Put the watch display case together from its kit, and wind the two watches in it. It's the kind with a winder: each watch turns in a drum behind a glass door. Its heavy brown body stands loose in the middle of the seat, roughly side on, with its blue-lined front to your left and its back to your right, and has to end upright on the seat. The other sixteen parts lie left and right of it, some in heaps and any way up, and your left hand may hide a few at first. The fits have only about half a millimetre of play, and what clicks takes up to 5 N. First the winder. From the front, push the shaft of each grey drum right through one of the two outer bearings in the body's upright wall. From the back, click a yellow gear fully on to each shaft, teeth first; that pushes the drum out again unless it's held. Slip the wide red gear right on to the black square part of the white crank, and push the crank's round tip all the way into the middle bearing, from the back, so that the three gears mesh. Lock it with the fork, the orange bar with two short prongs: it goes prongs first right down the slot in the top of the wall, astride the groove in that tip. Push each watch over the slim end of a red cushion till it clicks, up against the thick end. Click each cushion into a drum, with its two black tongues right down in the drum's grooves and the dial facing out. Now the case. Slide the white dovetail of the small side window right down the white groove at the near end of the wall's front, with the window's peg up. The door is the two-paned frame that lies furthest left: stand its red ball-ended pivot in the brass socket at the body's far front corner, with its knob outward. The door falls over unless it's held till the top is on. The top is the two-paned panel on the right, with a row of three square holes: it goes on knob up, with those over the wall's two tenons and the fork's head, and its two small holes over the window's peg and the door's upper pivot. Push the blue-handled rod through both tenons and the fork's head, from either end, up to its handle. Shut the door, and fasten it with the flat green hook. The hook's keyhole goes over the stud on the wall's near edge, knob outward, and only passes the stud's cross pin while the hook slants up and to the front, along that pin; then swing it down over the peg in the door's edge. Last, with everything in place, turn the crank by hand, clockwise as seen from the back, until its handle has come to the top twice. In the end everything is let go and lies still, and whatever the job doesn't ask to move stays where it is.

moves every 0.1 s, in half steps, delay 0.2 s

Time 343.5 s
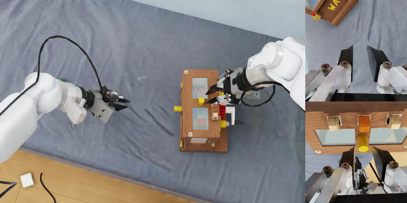C571 R540792352449586501498500400025e612681283 L484822360568572515451559437020e398723280

L444512524503508522500
L444512524502508522500e504480526
L438516522500512525500e507480529
L442512523502510522500
L444512523503510522500
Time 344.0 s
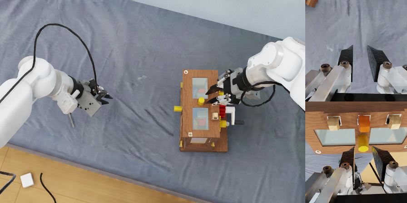C571 R540792352449586501498500400025e612681283 L469826364553584509433548443020e399719285

L439516522502512524500
L448512522501510520500
L448512523501510520500
L441516521500512525500
L448514522502510522500e516484529
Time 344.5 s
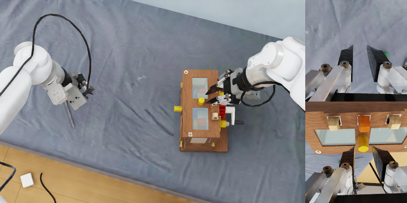C571 R540792352449586501498500400025e612681283 L453830369535593506420533451020e401717290

L450512521501510520500e516484529
L445514520502512522500
L449512519501510520500
L478506512501504510500
L482504511500504508500
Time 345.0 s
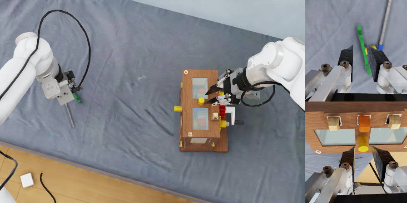C571 R540792352449586501498500400025e613681283 L439834373516599504410516459020e405715296

Re503510497 L478506510501504510500e509486518
Re503510497 L476506510501504510500e509482520
L478504510502504508500
L484502508501504506500
L489502507500504506500
